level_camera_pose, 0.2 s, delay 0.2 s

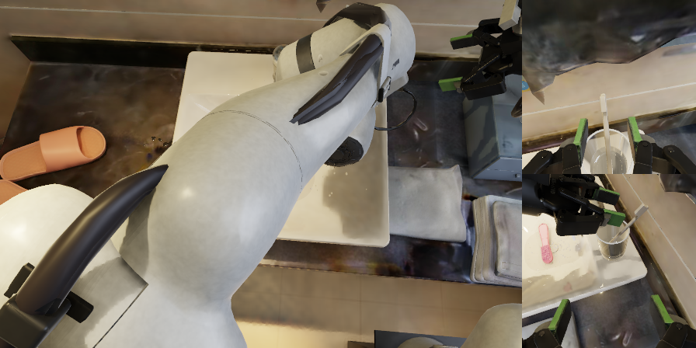R 314 633 440, -72 64 27, 36 0 93, 91. L 165 641 513, 24 41 88, 97 0 -26, 50. Camera 918, -4 94 34, 100 4 0
R578658360428564527536500593091 L541660378524541588597500474050

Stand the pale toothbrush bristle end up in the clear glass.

R578658360428564527536500593090 L539649364524541588597500474050
